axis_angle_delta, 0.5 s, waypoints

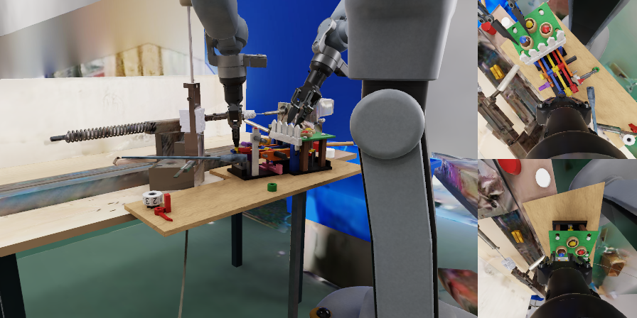R 280 -122 139, 31 41 -86, -82 57 -2, 38. L 384 42 92, -1 -10 -99, -42 90 -9, 0. Camera -71 926 307, 44 -86 -25, -89 -45 0

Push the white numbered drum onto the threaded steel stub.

right position: -0.7 -1.0 1.7; gripper: 3.9
left position: -1.0 0.4 3.3; rotation: 0.62 0.30 0.72 1.0
